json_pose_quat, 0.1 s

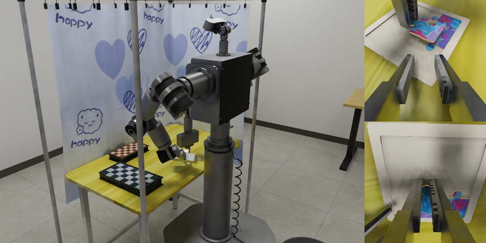R 265 -85 26, 0 1 -100, -20 -98 -1, 8. L 227 -34 18, 26 -75 -61, -94 -33 0, 20. Camera -761 1381 901, 55 -76 -34, -81 -59 0
{"right": {"position": [0.265, -0.085, 0.026], "rotation": [0.006, -0.995, 0.100, 0.002], "gripper": 0.008}, "left": {"position": [0.227, -0.034, 0.018], "rotation": [0.256, 0.732, -0.518, 0.361], "gripper": 0.020}}

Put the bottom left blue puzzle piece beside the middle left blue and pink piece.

{"right": {"position": [0.266, -0.086, 0.026], "rotation": [0.005, -0.995, 0.102, 0.000], "gripper": 0.004}, "left": {"position": [0.226, -0.032, 0.015], "rotation": [0.252, 0.735, -0.519, 0.356]}}
